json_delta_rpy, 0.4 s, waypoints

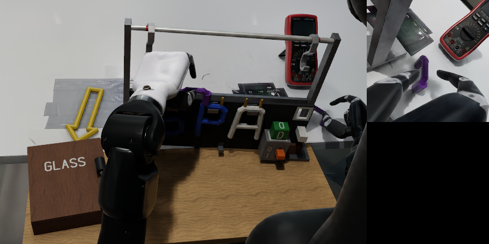R 575 -303 56, 83 36 -43, 55 -66 51, 23, tips -6 89 168, -6 137 177, -16 96 119, -34 97 119, -51 98 109. L 488 44 209, 46 -55 -70, 80 -7 59, 22, tips -14 96 169, -15 144 176, 1 103 122, 22 107 121, 38 110 118. Camera -115 202 719, 70 -17 -70, -14 -98 10

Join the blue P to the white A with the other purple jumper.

{"right": {"position": {"x": 6.2, "y": 8.6, "z": -1.5}, "rotation": {"roll": 0.7, "pitch": 0.6, "yaw": -0.1}, "grip": 0.29, "thumb": {"thumb_x": 0.0, "thumb_y": 0.9, "thumb_z": -0.3}, "index": {"index_x": 0.0, "index_y": -0.1, "index_z": 0.0}}, "left": {"position": {"x": -0.1, "y": -0.2, "z": 0.0}, "grip": 0.29, "thumb": {"thumb_x": 0.1, "thumb_y": 0.6, "thumb_z": -0.2}, "index": {"index_x": 0.1, "index_y": -0.7, "index_z": -0.1}}}
